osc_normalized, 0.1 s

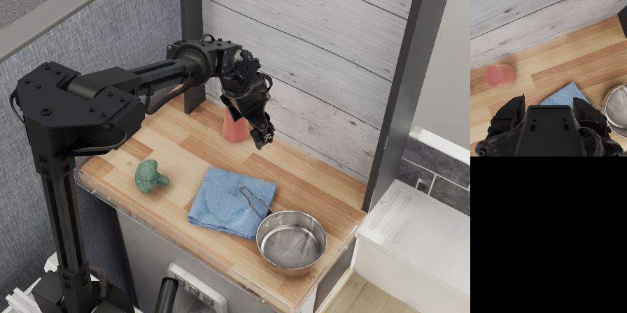R 344 37 116, 29 -4 -95, -31 -95 -5, 55. Camera -163 -340 771, 51 41 -75, 62 -78 0

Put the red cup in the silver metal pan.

[0.053, 0.063, -0.007, -0.021, -0.035, 0.094, -0.98]
